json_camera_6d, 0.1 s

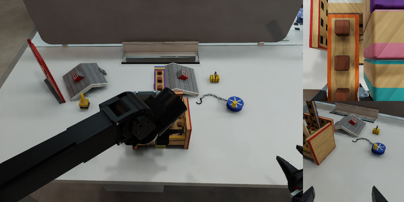R 322 126 515, -41 -44 80, 90 -35 27, 60. L -9 89 592, 4 20 98, 100 -1 -4, 31. Camera 701, -3 -64 -77
{"right": {"position": [0.322, 0.126, 0.515], "rotation": [-0.159, -0.827, -0.540, 0.898, -0.348, 0.269], "gripper": 0.060}, "left": {"position": [-0.009, 0.089, 0.592], "rotation": [-0.002, -0.980, 0.199, 0.999, -0.010, -0.040], "gripper": 0.031}}

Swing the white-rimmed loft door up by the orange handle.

{"right": {"position": [0.322, 0.126, 0.515], "rotation": [-0.158, -0.828, -0.538, 0.899, -0.346, 0.268], "gripper": 0.060}, "left": {"position": [-0.009, 0.086, 0.590], "rotation": [-0.003, -0.981, 0.195, 0.999, -0.011, -0.041], "gripper": 0.071}}
